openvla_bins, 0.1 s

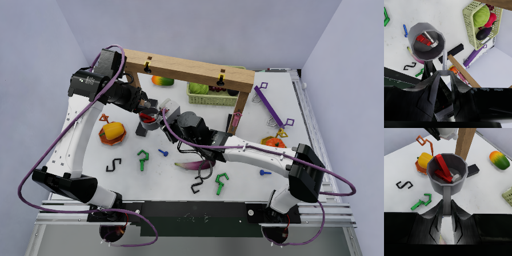R -104 -6 838, -73 -37 57, 63 -69 36, 14. L -160 -82 778, 20 3 98, 42 -90 -6, 21. Camera 944, 1 -51 -86

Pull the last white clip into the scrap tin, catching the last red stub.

128 128 128 128 128 128 0 128 128 129 127 128 128 28
